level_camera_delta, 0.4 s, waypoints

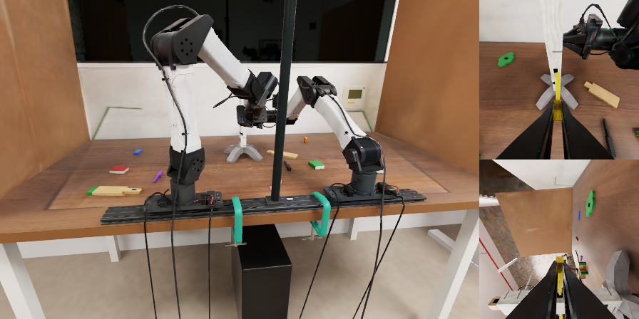R 10 228 1134, -99 0 -14, 1 100 -6, 9. L 33 212 938, -12 56 82, 99 -1 15, 11. Camera 378, 0 36 93, 100 0 0

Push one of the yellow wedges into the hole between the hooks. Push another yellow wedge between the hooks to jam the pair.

R499496498500499500491 L497502500499499501489
